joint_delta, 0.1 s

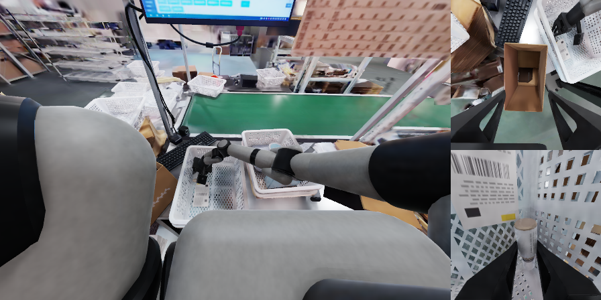R joints -35 -11 -58 -47 -75 -41 -33, 449 211 79, -4 51 -86, -3 86 51, 31. L joints -48 127 -56 -128 62 29 -37, 310 438 348, 30 -15 -94, -44 -90 1, 77. Torso joints 709. Base. Camera 64 62 678, 69 -1 -73, 0 -100 2

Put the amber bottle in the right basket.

R463590469366623528431490 L500500500500500500500501 B500500500
